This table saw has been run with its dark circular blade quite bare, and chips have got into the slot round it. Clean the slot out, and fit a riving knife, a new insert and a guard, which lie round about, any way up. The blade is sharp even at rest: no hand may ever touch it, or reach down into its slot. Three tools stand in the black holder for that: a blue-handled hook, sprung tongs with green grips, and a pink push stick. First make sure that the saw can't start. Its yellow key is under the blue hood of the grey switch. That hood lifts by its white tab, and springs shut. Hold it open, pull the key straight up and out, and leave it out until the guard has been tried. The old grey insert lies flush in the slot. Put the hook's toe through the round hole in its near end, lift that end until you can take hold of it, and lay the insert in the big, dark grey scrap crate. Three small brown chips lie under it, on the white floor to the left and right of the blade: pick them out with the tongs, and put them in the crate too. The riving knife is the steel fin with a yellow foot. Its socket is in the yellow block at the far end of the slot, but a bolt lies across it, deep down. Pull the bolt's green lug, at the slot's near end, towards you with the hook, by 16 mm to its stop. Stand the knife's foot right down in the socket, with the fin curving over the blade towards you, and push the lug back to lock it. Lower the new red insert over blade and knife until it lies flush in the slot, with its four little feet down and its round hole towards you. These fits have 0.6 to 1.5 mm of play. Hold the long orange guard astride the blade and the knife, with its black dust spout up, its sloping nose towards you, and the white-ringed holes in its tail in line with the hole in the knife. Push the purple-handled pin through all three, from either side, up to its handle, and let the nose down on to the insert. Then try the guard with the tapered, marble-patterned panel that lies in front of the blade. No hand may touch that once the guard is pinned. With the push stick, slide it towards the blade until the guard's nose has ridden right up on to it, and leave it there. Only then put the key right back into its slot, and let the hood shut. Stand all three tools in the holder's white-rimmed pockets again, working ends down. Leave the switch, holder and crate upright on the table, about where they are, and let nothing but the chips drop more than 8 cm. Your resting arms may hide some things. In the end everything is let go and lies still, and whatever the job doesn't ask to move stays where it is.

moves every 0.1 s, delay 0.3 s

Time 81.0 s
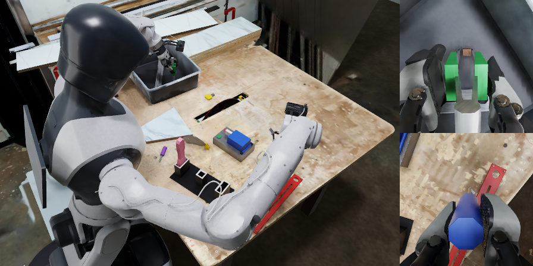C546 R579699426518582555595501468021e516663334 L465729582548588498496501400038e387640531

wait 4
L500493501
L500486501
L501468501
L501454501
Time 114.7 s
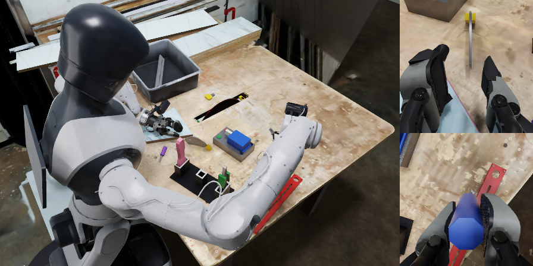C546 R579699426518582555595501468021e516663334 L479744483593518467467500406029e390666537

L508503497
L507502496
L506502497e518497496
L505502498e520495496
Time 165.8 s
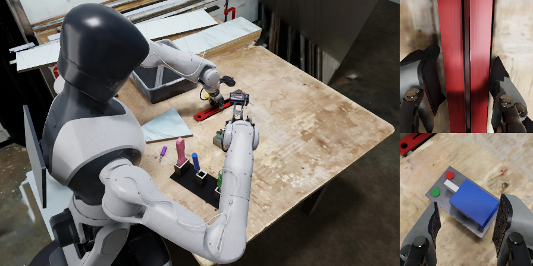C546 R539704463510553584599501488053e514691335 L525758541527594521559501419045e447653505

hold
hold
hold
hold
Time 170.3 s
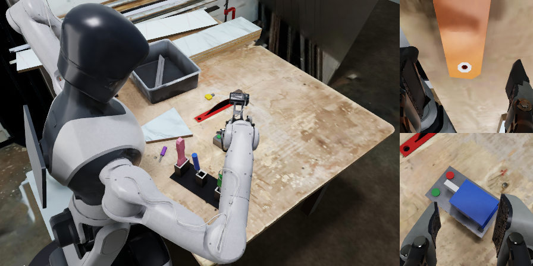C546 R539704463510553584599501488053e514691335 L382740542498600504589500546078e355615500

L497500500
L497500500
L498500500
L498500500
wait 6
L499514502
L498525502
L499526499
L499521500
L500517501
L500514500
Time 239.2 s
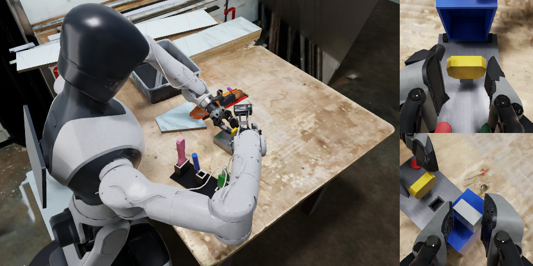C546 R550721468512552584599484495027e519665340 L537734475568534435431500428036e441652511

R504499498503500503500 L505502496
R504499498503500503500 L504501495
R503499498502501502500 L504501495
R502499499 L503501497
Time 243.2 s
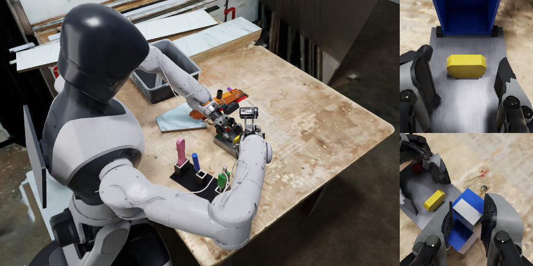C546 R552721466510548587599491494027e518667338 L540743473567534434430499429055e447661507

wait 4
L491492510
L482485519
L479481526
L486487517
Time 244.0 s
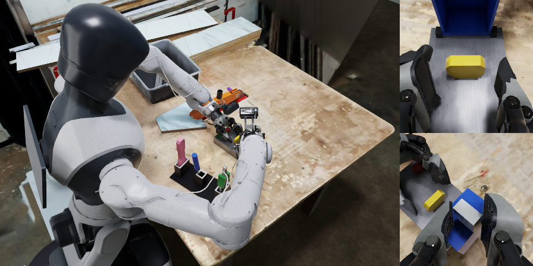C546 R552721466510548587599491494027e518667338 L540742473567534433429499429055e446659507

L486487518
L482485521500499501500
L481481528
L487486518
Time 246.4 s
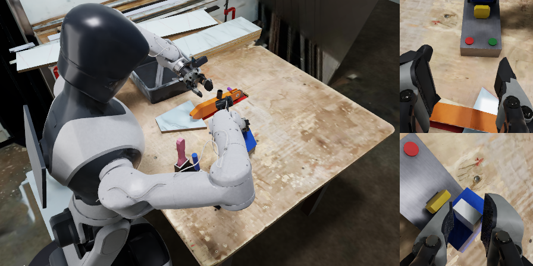C546 R543725475534569563588453504027e520655360 L508712513570536438434500425055e413635524

R489516510485499486500
R489517509486499485500
R489518507486499485500
R490519506485499486500
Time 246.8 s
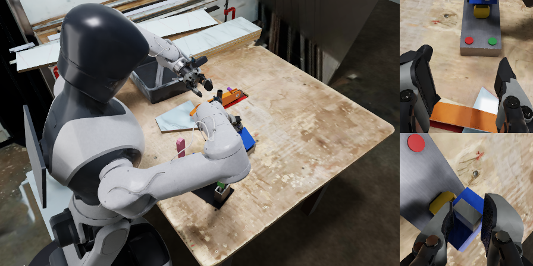C546 R539729479548573549578439515027e517650376 L508712513570536438434500425055e412635525

R493513504490499492500
R493513502492499493500
R494514501491499491500
R494515502490499491500
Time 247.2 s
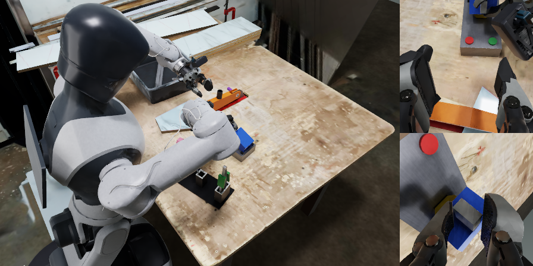C546 R537735482562570536565429527027e510649393 L508712513570536438434500425055e412635525

R496511500494500495500
R496509499495500496500 Le504497497
R496510499494500496500 Le504497496
R496510499494499495500
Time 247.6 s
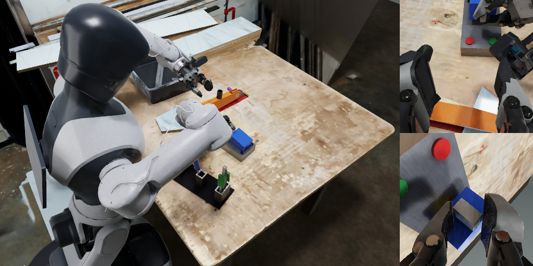C546 R535738483569567529557426535027e506650401 L508712513570536438434500425055e413635524

R497510499494499496500
R497510499495500496500
R497509498495500496500
R497508498496499496500
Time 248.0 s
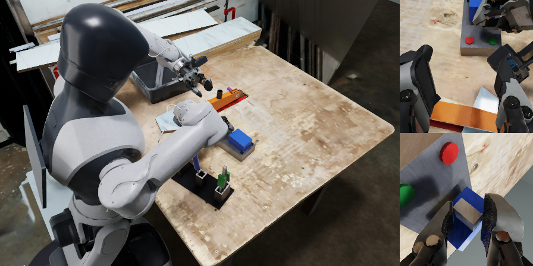C546 R535740483572564525553425539027e503652406 L508712513570536438434500425055e413635524

R498507498497499498514
R498505498498500499513
R500504497498500500509
R500504496
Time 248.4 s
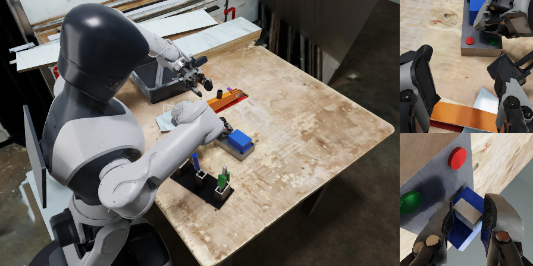C546 R534742483575562523549424543029e500653409 L508712513570536438434500425055e413635524

R500504496
R500504496
R500504496
R500503497
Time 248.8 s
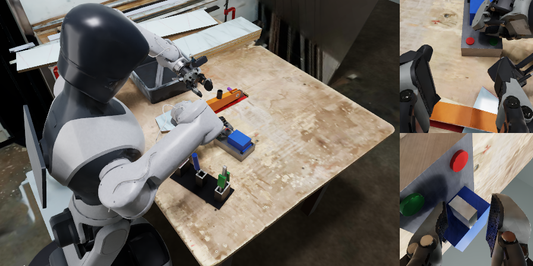C546 R534742484575562523549425543039e500654409 L508712513570536438434500425055e414635524

R500502498
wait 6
R495496498
R489491497
R482478497
R479467496
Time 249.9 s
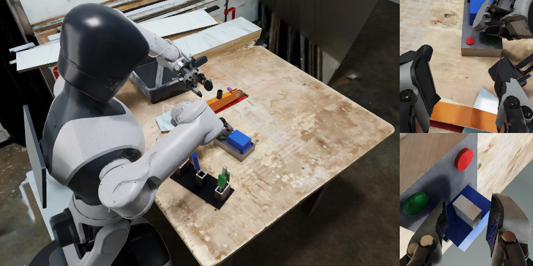C546 R534743482575562522549425544039e500653409 L508712513570536438434500425056e414635524

R486461497
R495460497
R500469498
R501479499e492481494
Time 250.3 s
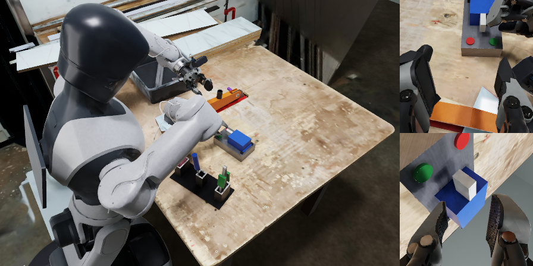C546 R527734480575563521549426545039e499647408 L508712513570536438434500425056e414635524

R500491499e492487498
R501494501
hold
hold
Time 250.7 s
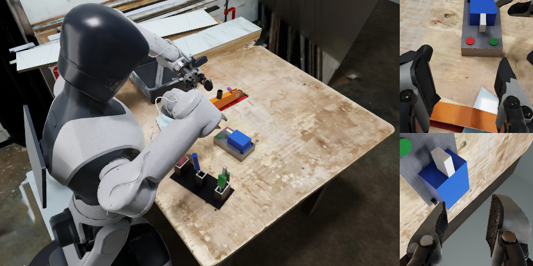C546 R526724479575563521550425544039e497640404 L508712513570536438434500425056e414635524

hold
hold
hold
hold
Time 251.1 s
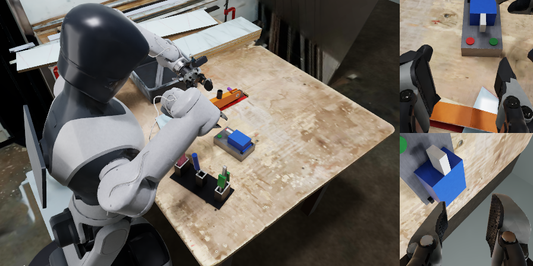C546 R526723479575562522549425544039e497639404 L508712513570536438434500425056e414635524

hold
hold
hold
hold
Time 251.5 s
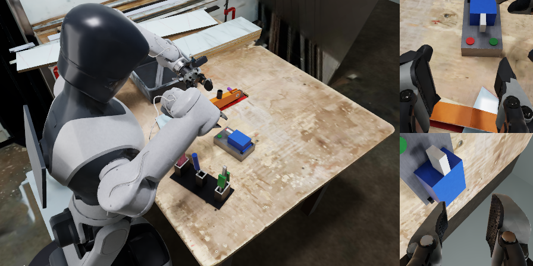C546 R526723480575562522549425544039e497639404 L508712513570536438434500425056e414635524

hold
hold
hold
hold
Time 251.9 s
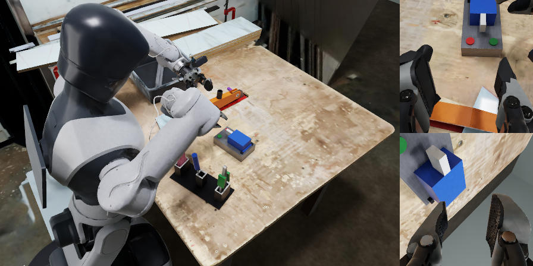C546 R526723480575562522549425544039e497639404 L508712513570536438434500425056e414635524

done
